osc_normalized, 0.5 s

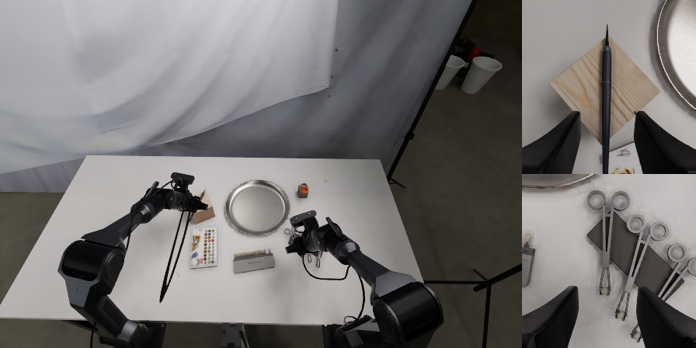R 268 -198 108, 31 11 -94, 32 -95 0, 44. L 416 195 132, 48 -15 -86, -28 -96 1, 39. Camera -117 -53 956, 63 0 -78, 0 -100 0

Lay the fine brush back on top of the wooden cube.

[0.000, 0.000, 0.000, 0.000, 0.000, 0.000, 0.11, -0.059, 0.012, 0.093, 0.004, -0.001, 0.002, 0.10]
